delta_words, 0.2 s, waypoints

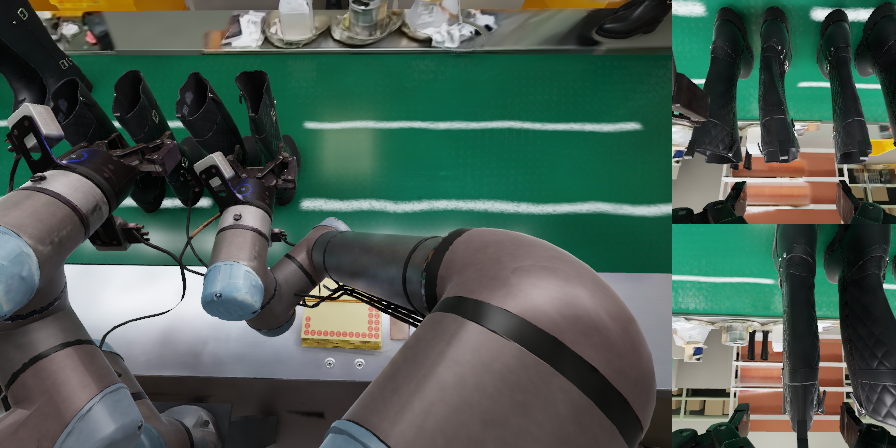R -151 477 422, -3 18 98, -100 1 -3, 75. L -304 386 365, 0 42 91, -100 0 -1, 74. Camera 780, -2 88 48, 100 2 0

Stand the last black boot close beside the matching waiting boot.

R right 3 up 11 near 8 tipaway 0 L right 0 tipaway 0 open 1
